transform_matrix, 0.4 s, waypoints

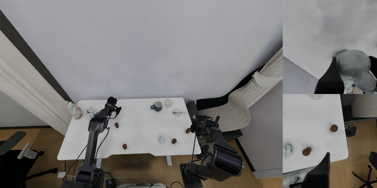R 250 -430 232, 24 -14 -96, -17 -98 10, 80. L 515 285 89, 8 32 -94, -93 36 4, 63. Camera -54 11 1057, 63 -3 -78, -5 -100 1
right matrix: 0.955 -0.172 0.241 0.250 -0.140 -0.980 -0.142 -0.430 0.260 0.102 -0.960 0.232; gripper: 0.080
left matrix: -0.348 -0.934 0.081 0.515 -0.879 0.355 0.318 0.285 -0.326 0.039 -0.945 0.089; gripper: 0.063

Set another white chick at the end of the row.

right matrix: 0.956 -0.171 0.240 0.250 -0.139 -0.980 -0.143 -0.430 0.259 0.103 -0.960 0.232
left matrix: -0.357 -0.927 0.118 0.536 -0.870 0.376 0.319 0.304 -0.340 0.012 -0.941 0.035; gripper: 0.022
